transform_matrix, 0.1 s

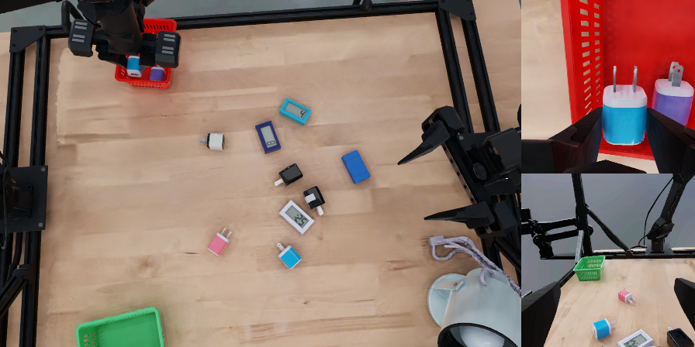R -58 -226 220, -25 97 2, 96 25 -8, 80. L 253 223 61, 0 15 -99, -14 -98 -15, 28. Camera -129 1 722, 21 -2 -98, -8 -100 0
right matrix: 0.082 0.964 -0.254 -0.058 0.001 0.255 0.967 -0.226 0.997 -0.080 0.020 0.220; gripper: 0.080
left matrix: 0.990 -0.139 -0.004 0.253 -0.137 -0.979 0.149 0.223 -0.025 -0.147 -0.989 0.061; gripper: 0.028

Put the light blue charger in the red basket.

right matrix: 0.083 0.964 -0.253 -0.058 0.002 0.254 0.967 -0.226 0.997 -0.081 0.019 0.220
left matrix: 0.989 -0.146 -0.005 0.252 -0.144 -0.979 0.142 0.223 -0.025 -0.140 -0.990 0.047; gripper: 0.000
